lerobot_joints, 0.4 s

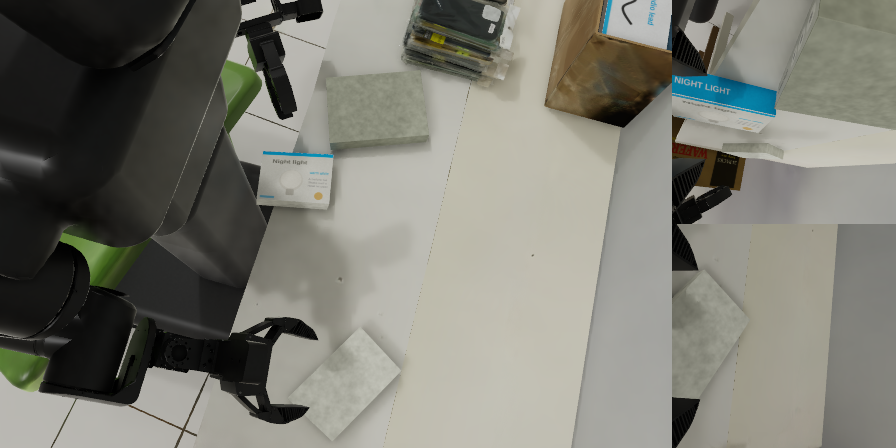R joints 57 -8 -3 -143 -4 27 6, 266 -229 124, 81 13 -58, 15 -99 -1, 94. L joints 67 29 15 -113 80 37 -36, 83 194 71, 56 -75 -36, 26 -26 93, 68. Camera 297 -231 969, -8 27 -96, 96 28 0
{"right_j1.pos": 56.7, "right_j2.pos": -7.8, "right_j3.pos": -3.4, "right_j4.pos": -143.2, "right_j5.pos": -4.3, "right_j6.pos": 27.5, "right_j7.pos": 6.5, "right_grip.pos": 100, "left_j1.pos": 66.8, "left_j2.pos": 28.7, "left_j3.pos": 14.7, "left_j4.pos": -113.0, "left_j5.pos": 80.4, "left_j6.pos": 37.4, "left_j7.pos": -36.3, "left_grip.pos": 73}

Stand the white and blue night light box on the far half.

{"right_j1.pos": 56.7, "right_j2.pos": -7.8, "right_j3.pos": -3.4, "right_j4.pos": -143.2, "right_j5.pos": -4.3, "right_j6.pos": 27.5, "right_j7.pos": 6.5, "right_grip.pos": 100, "left_j1.pos": 61.1, "left_j2.pos": 21.0, "left_j3.pos": 5.0, "left_j4.pos": -96.4, "left_j5.pos": 70.8, "left_j6.pos": 26.6, "left_j7.pos": -57.0, "left_grip.pos": 72}
